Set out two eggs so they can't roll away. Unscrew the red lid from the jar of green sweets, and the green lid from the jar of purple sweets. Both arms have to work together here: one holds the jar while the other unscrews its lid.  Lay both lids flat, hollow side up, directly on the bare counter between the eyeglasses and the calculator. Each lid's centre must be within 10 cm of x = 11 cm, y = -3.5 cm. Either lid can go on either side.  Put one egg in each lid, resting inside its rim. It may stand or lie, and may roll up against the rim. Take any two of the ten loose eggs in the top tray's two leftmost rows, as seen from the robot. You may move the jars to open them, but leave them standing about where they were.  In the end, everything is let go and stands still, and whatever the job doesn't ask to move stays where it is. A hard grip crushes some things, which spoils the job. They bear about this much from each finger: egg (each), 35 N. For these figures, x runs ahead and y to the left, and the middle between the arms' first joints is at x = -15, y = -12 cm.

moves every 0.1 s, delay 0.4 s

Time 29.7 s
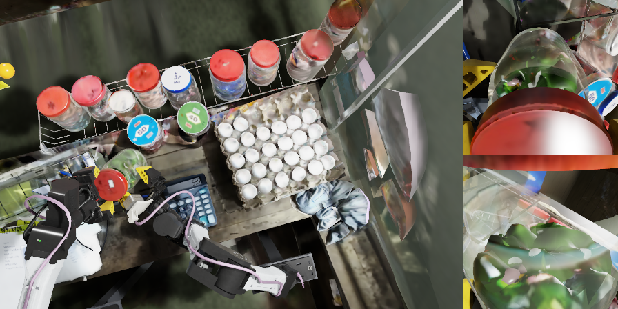C588 R426780241428506569562460568091 L417760236518588543473463589088

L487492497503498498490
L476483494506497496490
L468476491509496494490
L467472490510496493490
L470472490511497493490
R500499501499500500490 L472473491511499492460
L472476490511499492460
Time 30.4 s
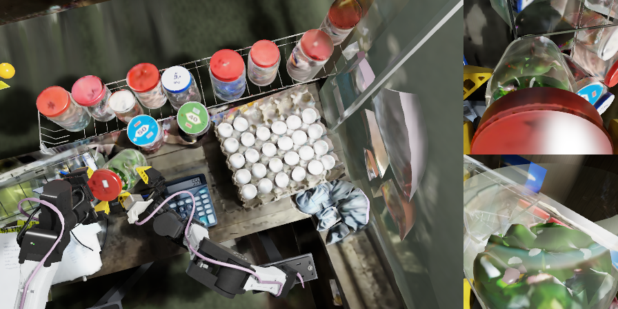C588 R426780241428506569562460568091 L411758236518587546469460586088

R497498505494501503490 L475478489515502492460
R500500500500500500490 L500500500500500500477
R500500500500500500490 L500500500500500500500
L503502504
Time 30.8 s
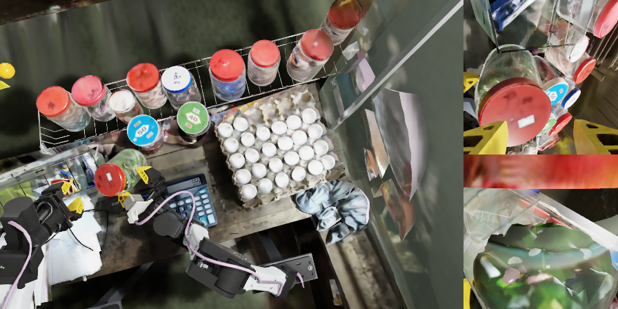C588 R426781241428506569562460568091 L397747233519579559459452578024

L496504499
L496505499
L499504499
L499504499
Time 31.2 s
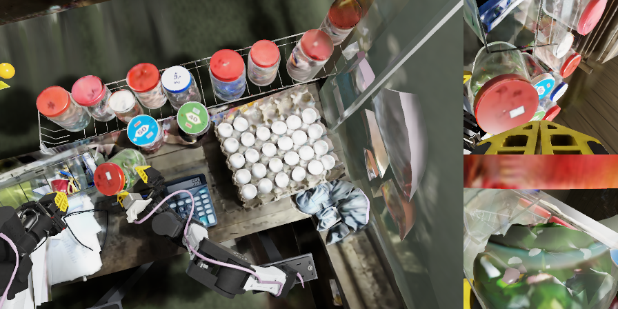C588 R426781242428507569562462569091 L396744232520575563459448575000

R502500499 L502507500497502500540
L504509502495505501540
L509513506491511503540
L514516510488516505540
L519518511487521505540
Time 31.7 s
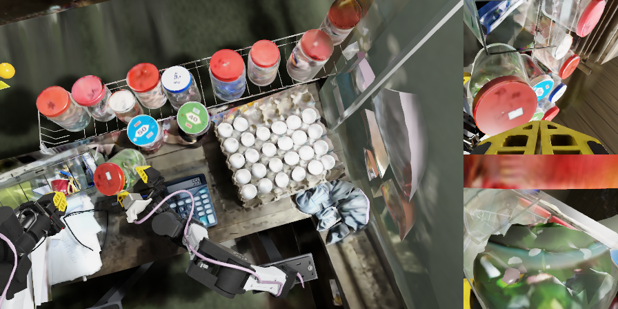C588 R426781242428507569562461568091 L395744232520575563459448575007

L522520507486523505529
L524521504485525504513
L522520502485524503505
L518517498488519502500
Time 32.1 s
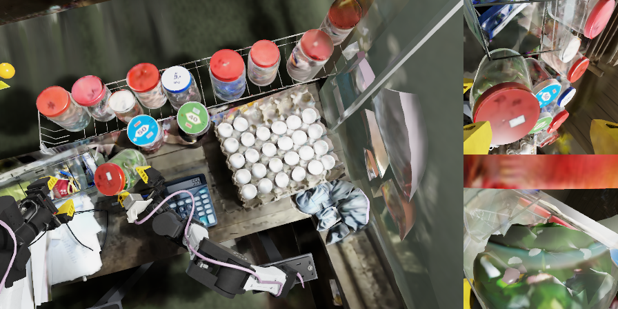C588 R426781242428507569562461568091 L395747235521580556466452581074

L516516495489516501500
L514514494489515501500
L514511497491514500500
L513513497491513500500
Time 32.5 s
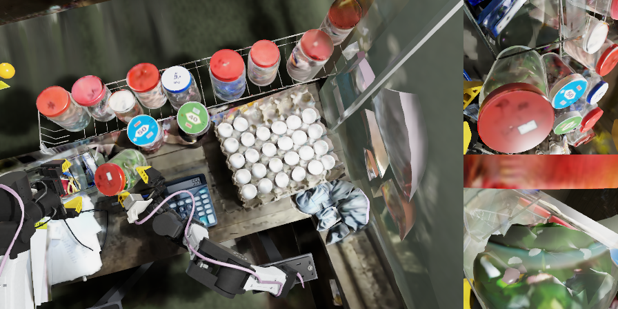C588 R426781242428507569562461568091 L401751240527587542486461591094

L512513495491511500500
L512512495491510499500
L512512496492510499500
L512512496492509499500
